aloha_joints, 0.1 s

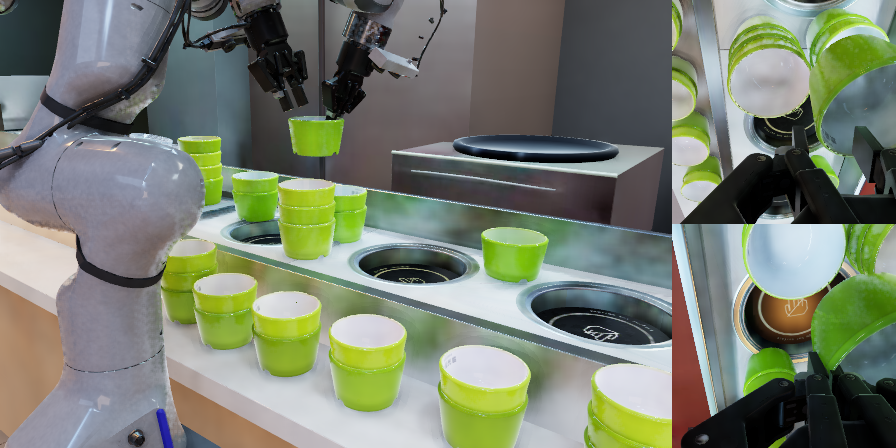R joints 12 17 -7 -85 23 94 -90, 606 -190 238, -16 34 -93, -99 -4 16, 6. L joints -25 16 -24 -87 0 123 42, 499 -184 285, 16 -33 -93, 99 3 16, 40. Camera -308 -920 345, 76 60 -27, 62 -79 0
[-0.430, 0.286, -0.416, -1.521, -0.003, 2.147, 0.739, 0.45, 0.209, 0.302, -0.123, -1.482, 0.403, 1.639, -1.574, 0.07]

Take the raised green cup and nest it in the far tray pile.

[-0.430, 0.288, -0.416, -1.518, -0.002, 2.146, 0.739, 0.45, 0.210, 0.304, -0.124, -1.477, 0.399, 1.634, -1.569, 0.00]
